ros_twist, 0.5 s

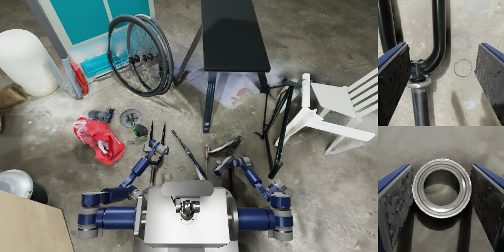R 465 -233 21, 26 25 -93, 71 -70 1, 40. L 518 197 152, 24 -1 -97, -8 -100 -1, 49. Camera -142 3 1584, 53 -1 -85, 1 -100 2

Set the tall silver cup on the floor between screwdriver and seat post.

right_twist: {linear: {x: -0.003, y: -0.001, z: 0.010}, angular: {x: 0.00, y: 0.00, z: 0.00}}
right_gripper: {position: 0.062}
left_twist: {linear: {x: 0.000, y: 0.000, z: 0.000}, angular: {x: 0.00, y: 0.00, z: 0.00}}
left_gripper: {position: 0.050}
